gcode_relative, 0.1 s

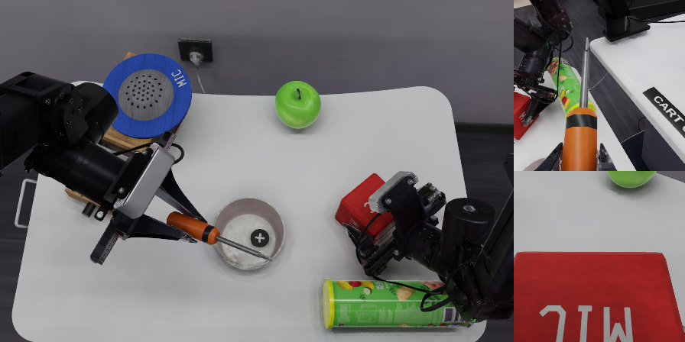R 336 -194 38, 64 56 -52, 66 -75 0, 87. L 234 63 243, -39 -86 -34, -90 44 -6, 20. Camera 7 0 865, 43 -2 -90, 0 -100 2

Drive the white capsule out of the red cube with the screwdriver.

T1 G91 G1 X1.1 Y0.9 Z-1.7 A0.1 B-0.1 C0.0 S87.8
T2 G91 G1 X0.0 Y0.0 Z0.0 A0.0 B0.0 C0.0 S0.0
